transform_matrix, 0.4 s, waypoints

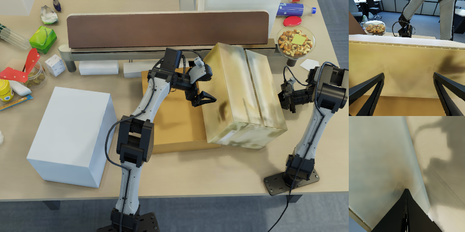R 298 -348 77, 30 88 -36, -39 -23 -89, 0. L 340 -98 219, -20 -87 -45, -98 18 8, 98. Camera -350 255 1276, 50 -16 -85, -30 -95 0
right matrix: 0.870 -0.388 0.304 0.298 -0.410 -0.227 0.883 -0.348 -0.273 -0.893 -0.357 0.077; gripper: 0.000
left matrix: -0.015 -0.980 -0.197 0.340 -0.454 0.182 -0.872 -0.098 0.891 0.077 -0.447 0.219; gripper: 0.098

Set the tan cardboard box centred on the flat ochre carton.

right matrix: 0.575 -0.725 0.379 0.305 -0.435 0.121 0.892 -0.345 -0.693 -0.678 -0.246 0.102
left matrix: -0.096 -0.976 -0.196 0.346 -0.544 0.216 -0.811 -0.108 0.834 0.029 -0.552 0.175
